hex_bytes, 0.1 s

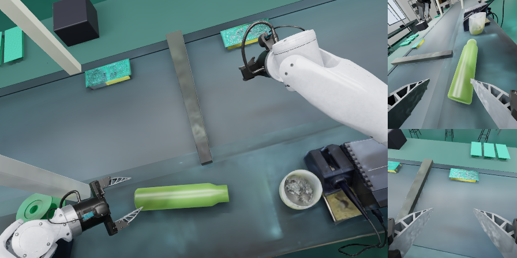R 66 675 448, -19 81 55, 94 -1 35, 82. L -298 746 120, 66 58 48, 37 31 -88, 83. Camera 857, -16 92 37, 99 17 0

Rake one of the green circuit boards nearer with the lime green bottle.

8008008008008008000237E88467FE7AD80A854000
